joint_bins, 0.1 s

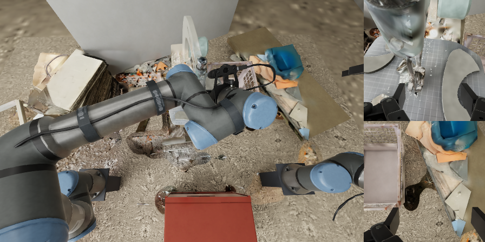R joints -73 -55 -113 -77 81 14, 375 -616 687, 45 -2 -89, 0 -100 3, 87. L joints -154 -112 -72 -76 134 -76, 340 -41 643, 68 19 -71, 26 -97 -1, 70. Camera 1 74 1143, 38 -2 -92, -3 -100 1

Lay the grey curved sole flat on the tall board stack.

128 128 128 128 128 128 253 128 126 131 126 128 125 153
